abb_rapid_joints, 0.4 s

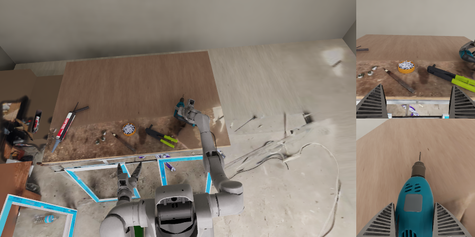R joints -13 3 -2 -63 47 -51 -30, 783 -92 65, 67 20 -71, -19 -88 -43, 71. L joints 126 -16 -6 -163 5 18 -19, 335 252 189, 92 -2 -39, -2 -100 1, 119. Camera -148 -10 1418, 53 -4 -85, -10 -100 -2
T_ROB_R: MoveAbsJ [-12.5,2.7,-2.5,-62.9,46.9,-51.2,-30.0], vmax, fine, tool0;
T_ROB_R: g_MoveTo 70.6;
T_ROB_L: MoveAbsJ [126.1,-16.4,-5.8,-162.5,5.5,17.7,-19.2], vmax, fine, tool0;
T_ROB_L: g_MoveTo 119.3;

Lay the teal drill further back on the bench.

T_ROB_R: MoveAbsJ [-13.3,2.1,-4.0,-60.5,45.5,-48.2,-27.3], vmax, fine, tool0;
T_ROB_R: g_MoveTo 98.4;
T_ROB_L: g_MoveTo 119.1;
